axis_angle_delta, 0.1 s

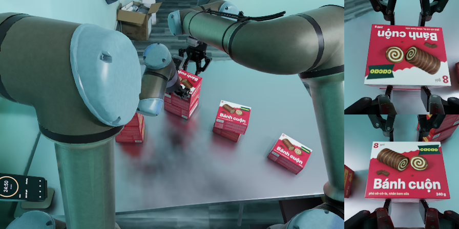R 658 -73 153, -37 20 -91, 48 88 0, 48. L 552 -13 151, 37 -20 -91, -48 -88 0, 48. Camera -111 8 884, 61 -1 -79, 0 -100 0

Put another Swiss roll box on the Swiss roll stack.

right position: 1.1 -0.7 0.9; rotation: -0.09 0.31 -0.95 0.1; gripper: 4.9
left position: -1.1 0.6 1.1; rotation: -0.56 -0.45 -0.70 0.2
